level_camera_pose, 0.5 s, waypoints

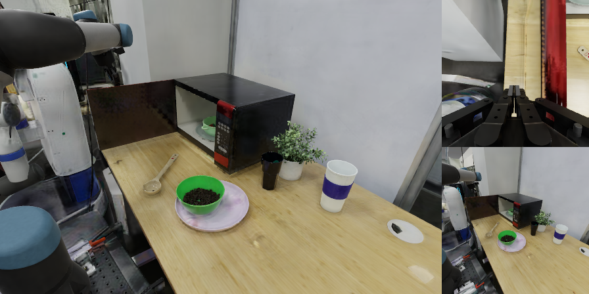R -452 311 1098, 20 97 15, 60 0 -80, 1. Camera 589, 1 49 87, 100 -1 0
R387578524520597515560500420001

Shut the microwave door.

R390578520520597515560500420000
